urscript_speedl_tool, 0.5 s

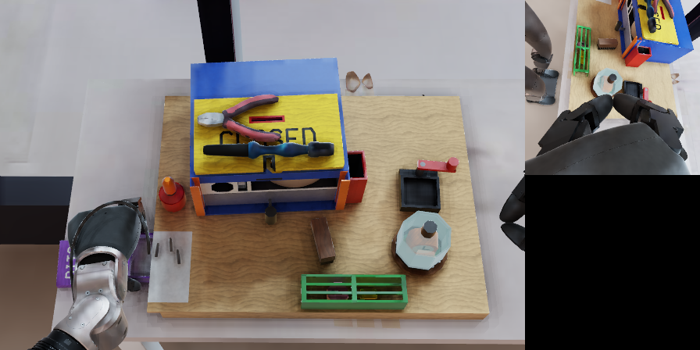R 260 703 290, -62 74 26, 2 -31 95, 0, tips -10 74 122, -9 82 120, -47 34 57. L -177 878 320, 35 94 1, 3 -3 100, 65, tips 31 39 121, 33 114 127, 51 33 44. Camera 892, -1 89 45, 100 1 0

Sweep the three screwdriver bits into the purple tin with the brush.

speedl(in_tool([0.000, 0.000, 0.000, 0.00, 0.00, 0.00]), a=5) # right
rq_move(255) # right
set_thumb([0.000, 0.000, 0.000]) # right
set_index([0.000, 0.000, 0.000]) # right
set_middle([0.000, 0.000, 0.000]) # right
speedl(in_tool([-0.004, -0.002, -0.036, 0.00, 0.00, 0.03]), a=5) # left
rq_move(57) # left
set_thumb([0.001, -0.002, 0.000]) # left
set_index([0.000, 0.002, 0.000]) # left
set_middle([0.000, 0.000, 0.000]) # left
